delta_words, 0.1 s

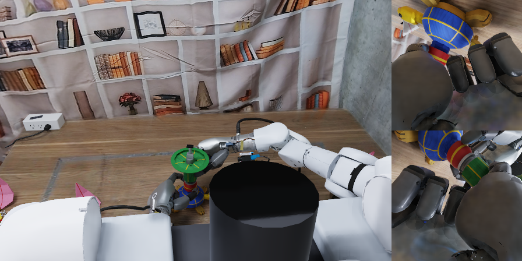R -11 686 716, -55 45 -70, 65 -28 -70, 41, tips -35 -148 228, -32 -199 229, -7 -148 128, 12 -151 122, 32 -151 116. L -19 744 710, 65 51 56, -64 -2 77, 39, tips -44 145 232, -45 194 233, -12 147 136, 10 150 133, 29 151 125. Camera 813, 0 59 81, 100 0 0

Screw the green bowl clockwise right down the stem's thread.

R down 1 away 1 cw 4 close 13 L right 1 close 39t500500500i500500500r500500500
